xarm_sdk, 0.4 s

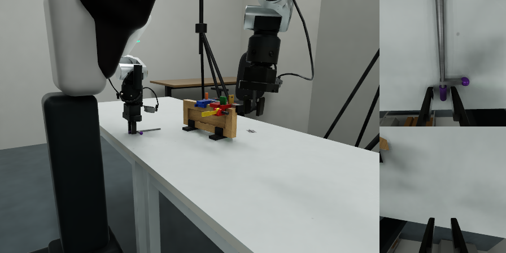R 279 -313 171, 5 4 -100, 25 -97 -2, 30. L 86 218 14, 15 -2 -99, 1 -100 2, 27. Camera -296 -916 328, 49 83 -25, 86 -51 0
right.set_servo_cartesian([279.0, -313.5, 171.1, -178.7, -3.4, 14.2])
right.set_gripper_position(508)
left.set_servo_cartesian([85.6, 218.0, 14.4, 178.7, -8.8, 0.6])
left.set_gripper_position(463)

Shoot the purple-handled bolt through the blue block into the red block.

right.set_servo_cartesian([279.1, -313.4, 171.1, -178.7, -3.4, 14.2])
right.set_gripper_position(505)
left.set_servo_cartesian([85.6, 218.0, 13.5, 178.7, -8.8, 0.6])
left.set_gripper_position(35)
